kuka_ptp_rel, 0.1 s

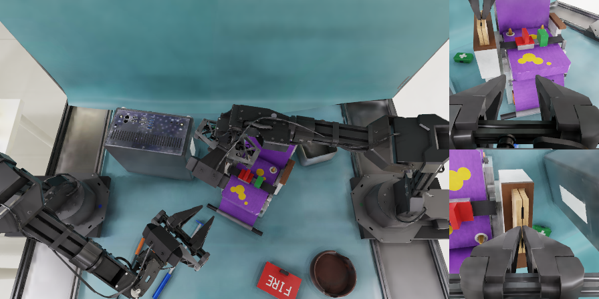R joints -10 22 -22 -3 81 -74, 96 24 212, 9 16 -98, 45 87 18, 0. L joints -38 12 31 -97 -79 49, -56 65 192, 74 -64 -22, -66 -75 0, 34. Camera -189 14 860, 42 1 -91, 1 -100 0

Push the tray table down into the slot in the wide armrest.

R: PTP_REL {A1 0.04, A2 0.10, A3 0.87, A4 -0.01, A5 -0.94, A6 0.08}
L: PTP_REL {A1 0.00, A2 0.05, A3 -0.01, A4 -0.01, A5 0.00, A6 0.01}
L: GRIP(35.0)
